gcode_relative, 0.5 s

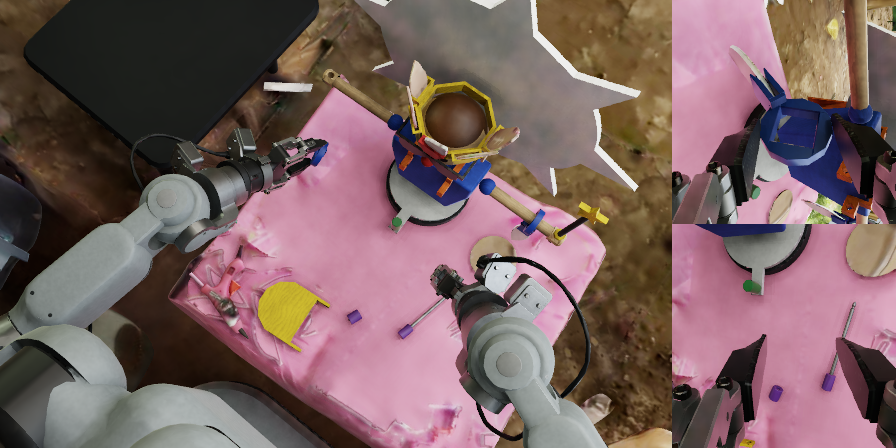R 421 -11 214, 29 33 -90, 10 -94 -32, 48. L 457 291 175, 78 -20 -59, 58 -13 80, 46. Camera 158 -1 1275, 20 16 -97, 64 -77 0

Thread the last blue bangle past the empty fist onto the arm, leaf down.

T1 G91 G1 X0.0 Y0.0 Z0.0 A0.0 B0.0 C0.0 S48.0
T2 G91 G1 X22.7 Y54.0 Z-4.0 A-6.6 B7.9 C-0.6 S0.0
